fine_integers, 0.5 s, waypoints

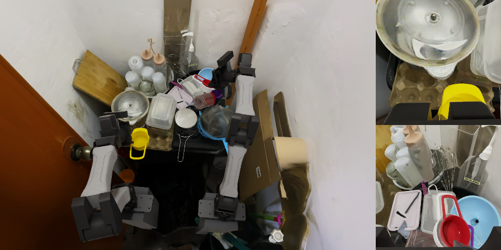R 566 -130 225, 44 75 -49, 83 -54 -9, 43. L 258 233 150, 67 -5 -74, 9 -99 14, 1. Camera -130 -50 992, 50 3 -87, 8 -100 2
56645,-13039,22484,-20673,-10521,-11452,4348,25822,23347,15024,28320,2085,10833,146

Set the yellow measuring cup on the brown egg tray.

57514,-13057,20842,-20941,-11062,-11396,4302,25356,23420,14141,28374,2225,10605,0
